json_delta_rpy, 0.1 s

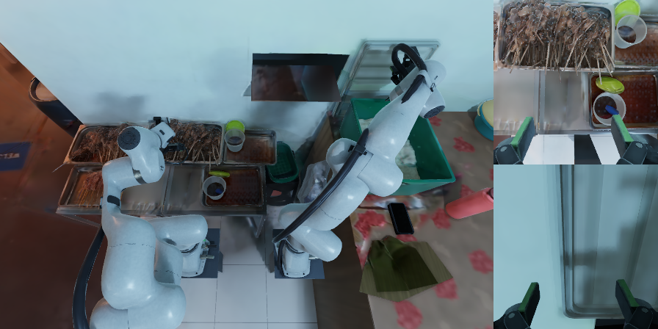R 719 -691 452, 100 4 -8, -7 -5 -100, 91. L 344 315 272, 44 -1 -90, 2 -100 2, 91. Camera -172 -19 1125, 46 0 -89, 0 -100 0

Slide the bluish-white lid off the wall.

{"right": {"position": {"x": 0.1, "y": -3.9, "z": -0.9}, "rotation": {"roll": 0.5, "pitch": -0.4, "yaw": -0.2}}}
